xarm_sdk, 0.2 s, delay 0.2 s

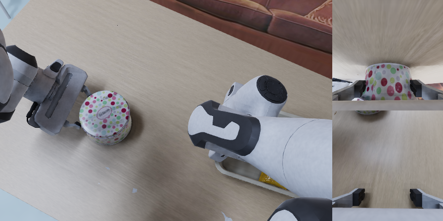R 537 -6 29, -5 25 -97, 99 13 -2, 78. L 421 355 44, 11 -81 -58, 99 15 -3, 78. Camera 173 -25 873, 38 19 -90, 44 -90 0
right.set_servo_cartesian([537.1, -5.7, 28.8, -178.9, -14.6, 97.2])
right.set_gripper_position(850)
left.set_servo_cartesian([420.9, 355.0, 43.7, -177.5, 54.5, 100.6])
left.set_gripper_position(850)

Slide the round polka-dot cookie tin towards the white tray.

right.set_servo_cartesian([488.4, 4.5, 66.3, -180.0, -29.8, 98.0])
left.set_servo_cartesian([405.7, 278.1, 49.0, -179.9, 52.2, 98.2])
